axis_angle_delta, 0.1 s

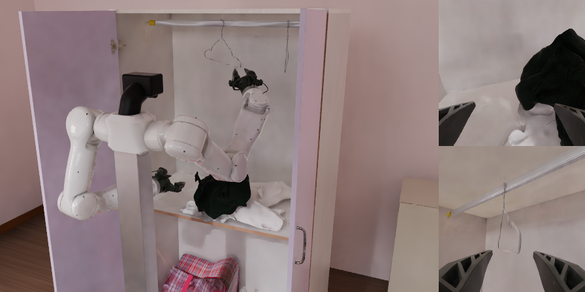R 653 -82 697, 64 59 49, 68 -73 -1, 42. L 478 156 202, 99 -11 -12, -13 -98 -17, 78. Camera -1102 -877 944, 85 44 -29, 46 -89 0

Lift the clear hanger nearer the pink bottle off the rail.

right position: 1.8 0.6 1.8; rotation: 0.04 -0.10 0.99 4.7; gripper: 4.3
